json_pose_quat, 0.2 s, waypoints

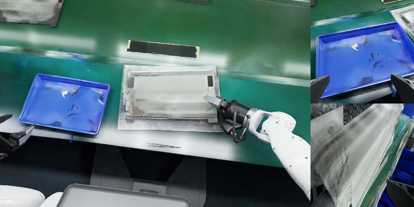R 415 -198 55, 47 75 -46, -5 54 84, 58. L 210 408 187, 66 -19 -73, -28 -96 -1, 78. Camera 103 -25 804, 34 4 -94, 13 -99 0
{"right": {"position": [0.415, -0.198, 0.055], "rotation": [0.225, 0.097, 0.849, 0.468], "gripper": 0.058}, "left": {"position": [0.210, 0.408, 0.187], "rotation": [0.049, 0.920, -0.132, 0.367], "gripper": 0.078}}

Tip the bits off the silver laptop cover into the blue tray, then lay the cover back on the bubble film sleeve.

{"right": {"position": [0.413, -0.194, 0.050], "rotation": [0.234, 0.079, 0.870, 0.427], "gripper": 0.080}, "left": {"position": [0.209, 0.408, 0.187], "gripper": 0.080}}
